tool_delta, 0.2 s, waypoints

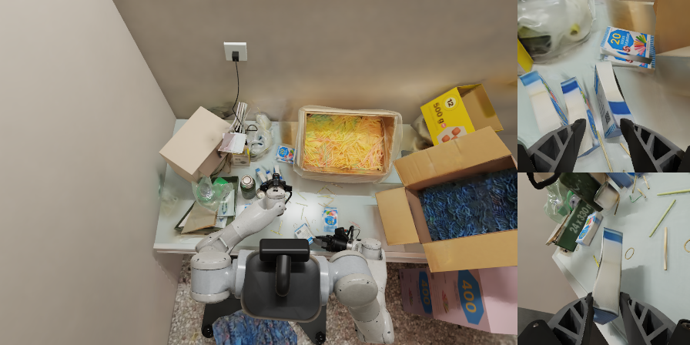R 246 1315 155, -88 39 27, 47 77 43, 23. L 74 1283 431, 8 78 62, 100 -6 -5, 35. Camera 1378, -1 94 35, 100 1 0

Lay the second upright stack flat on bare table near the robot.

R497500501501499500487 L481491484510503479501
